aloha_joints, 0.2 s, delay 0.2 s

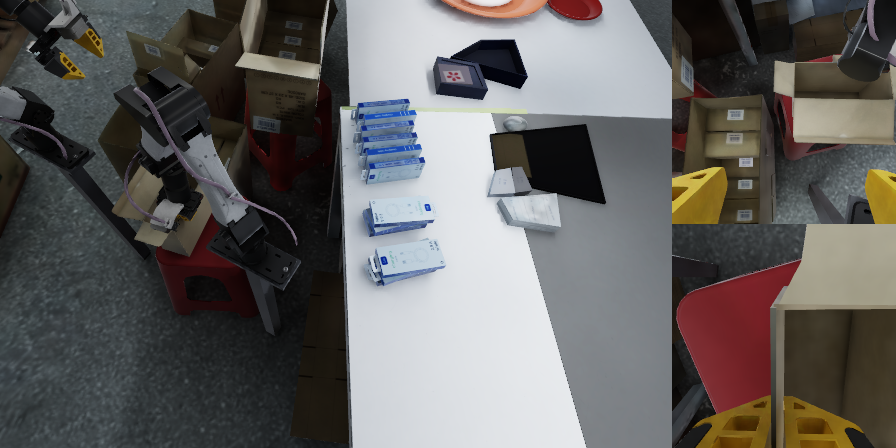R joints 77 113 42 -21 -8 -116, 33 -58 -80, -15 0 -99, -21 98 3, 2. L joints -12 52 60 -79 35 59, 138 184 234, 14 -62 -77, -97 -23 0, 69. Camera -275 -604 865, 46 17 -87, 47 -88 7
[-0.213, 0.909, 1.050, -1.384, 0.617, 1.027, 0.74, 1.342, 1.977, 0.733, -0.363, -0.143, -2.019, 0.02]

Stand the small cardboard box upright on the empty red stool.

[-0.213, 0.909, 1.050, -1.384, 0.617, 1.027, 0.73, 1.346, 2.021, 0.726, -0.319, -0.152, -2.016, 0.01]
